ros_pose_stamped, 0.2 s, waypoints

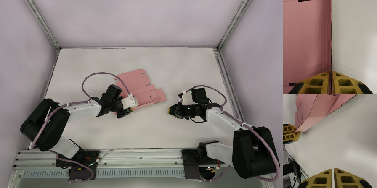R 215 -154 68, 20 74 -64, -1 -65 -76, 0. L 251 52 36, 21 -60 -77, -96 -28 -4, 1. Camera -112 -3 852, 49 -1 -87, -1 -100 0
right_pose: {position: {x: 0.2153, y: -0.1538, z: 0.0682}, orientation: {x: -0.903, y: 0.047, z: -0.090, w: 0.416}}
right_gripper: {position: 0.0000}
left_pose: {position: {x: 0.2509, y: 0.0517, z: 0.0363}, orientation: {x: 0.747, y: -0.571, z: 0.283, w: 0.187}}
left_gripper: {position: 0.0014}

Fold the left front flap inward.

right_pose: {position: {x: 0.2155, y: -0.1538, z: 0.0684}, orientation: {x: -0.903, y: 0.046, z: -0.091, w: 0.417}}
left_pose: {position: {x: 0.2425, y: 0.0436, z: 0.0286}, orientation: {x: 0.693, y: -0.633, z: 0.251, w: 0.238}}
left_gripper: {position: 0.0000}
